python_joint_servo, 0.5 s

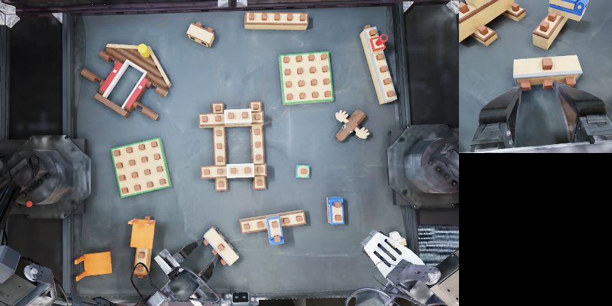R joints 44 -17 36 0 70 1, -178 -291 140, -1 0 -100, -71 -70 1, 57. L joints -51 33 20 69 67 -139, -189 80 19, 55 -67 -50, -77 -64 1, 45. Camera -8 15 856, 7 1 -100, -3 -100 -1
right.servo_j([0.772, -0.296, 0.622, -0.001, 1.223, 0.014])
right.gripper.move(0.057)
left.servo_j([-0.888, 0.567, 0.343, 1.207, 1.167, -2.434])
left.gripper.move(0.045)

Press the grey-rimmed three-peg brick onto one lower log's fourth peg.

right.gripper.move(0.058)
left.servo_j([-0.773, 0.324, 0.346, 1.048, 1.140, -2.396])
left.gripper.move(0.000)
